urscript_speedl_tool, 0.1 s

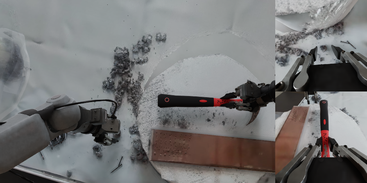R 261 1152 298, -70 71 2, 3 0 100, 20. L -69 1254 219, 42 91 -2, -4 0 -100, 48. Camera 1288, 0 96 28, 100 0 0

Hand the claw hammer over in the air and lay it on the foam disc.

speedl(in_tool([-0.043, -0.004, 0.025, 0.00, 0.00, 0.00]), a=5) # right
rq_move(255) # right
speedl(in_tool([-0.004, 0.006, -0.002, 0.00, 0.00, 0.00]), a=5) # left
rq_move(134) # left
